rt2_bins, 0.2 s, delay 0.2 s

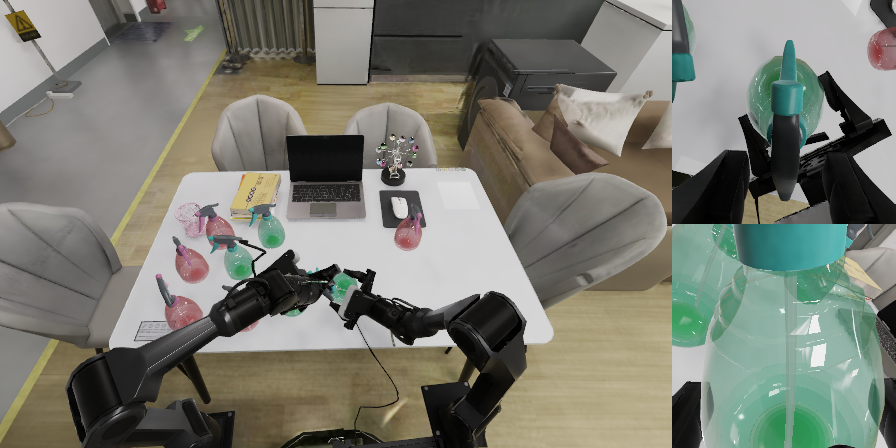R 311 -37 104, 67 66 -34, 70 -42 57, 81. L 251 17 213, 46 -36 -81, 32 -79 53, 39. Camera -115 0 864, 66 -3 -75, -5 -100 0

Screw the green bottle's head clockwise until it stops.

0 128 128 128 128 128 128 69 130 127 125 127 127 130 148
